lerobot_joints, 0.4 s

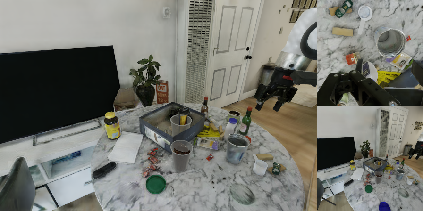R joints -10 -31 -5 -163 5 139 17, 358 -78 293, 13 7 -99, 58 80 13, 77. Camera 259 603 592, 66 -61 -45, -69 -72 -3
{"j1.pos": -10.5, "j2.pos": -31.4, "j3.pos": -5.1, "j4.pos": -163.4, "j5.pos": 5.3, "j6.pos": 139.3, "j7.pos": 17.1, "grip.pos": 86}

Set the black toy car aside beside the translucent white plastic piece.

{"j1.pos": -14.7, "j2.pos": -27.2, "j3.pos": -2.7, "j4.pos": -168.0, "j5.pos": 6.0, "j6.pos": 145.0, "j7.pos": 28.6, "grip.pos": 71}
